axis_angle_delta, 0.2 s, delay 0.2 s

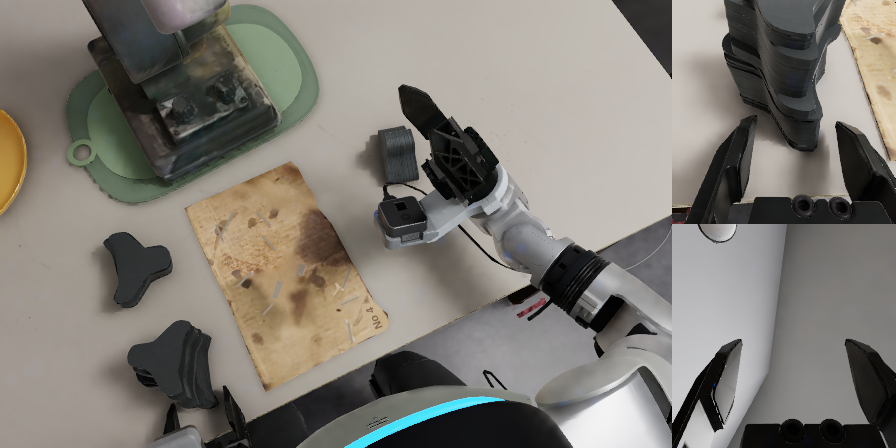R 283 -143 233, 44 46 77, -89 9 45, 69. L 149 154 20, 89 -5 -45, -6 -100 -1, 53. Camera 75 24 681, 30 -12 -95, -38 -92 0

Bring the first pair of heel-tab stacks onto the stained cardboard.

right position: 0.0 0.0 0.0; rotation: 0.39 -0.49 0.78 0.1; gripper: 7.0
left position: 0.3 0.0 -0.5; rotation: -0.21 0.98 -0.03 0.6; gripper: 0.0
